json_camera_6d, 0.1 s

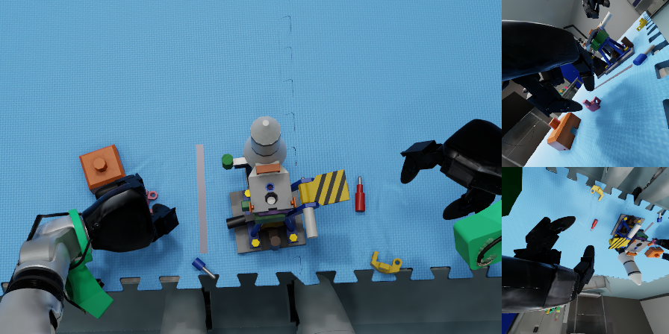R 222 33 880, -33 44 84, -77 -63 2, 54, tips -5 49 136, -7 113 134, -43 38 56. L -160 60 1019, 6 -39 92, -100 -7 4, 31, tips 10 -68 133, 8 -103 135, -37 -38 67. Camera 1040, 0 -29 -96
{"right": {"position": [0.222, 0.033, 0.880], "rotation": [-0.539, 0.639, -0.548, -0.774, -0.633, 0.023], "gripper": 0.054, "thumb": [-0.005, 0.049, 0.136], "index": [-0.007, 0.113, 0.134], "middle": [-0.043, 0.038, 0.056]}, "left": {"position": [-0.160, 0.060, 1.019], "rotation": [-0.047, 0.919, 0.391, -0.997, -0.066, 0.036], "gripper": 0.031, "thumb": [0.010, -0.068, 0.133], "index": [0.008, -0.103, 0.135], "middle": [-0.037, -0.038, 0.067]}}

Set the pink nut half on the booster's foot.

{"right": {"position": [0.222, 0.033, 0.881], "rotation": [-0.539, 0.639, -0.549, -0.774, -0.632, 0.024], "gripper": 0.060, "thumb": [-0.005, 0.050, 0.136], "index": [-0.007, 0.113, 0.134], "middle": [-0.043, 0.038, 0.056]}, "left": {"position": [-0.162, 0.057, 1.028], "rotation": [-0.041, 0.918, 0.394, -0.997, -0.063, 0.042], "gripper": 0.028, "thumb": [0.010, -0.068, 0.133], "index": [0.008, -0.103, 0.135], "middle": [-0.037, -0.038, 0.067]}}
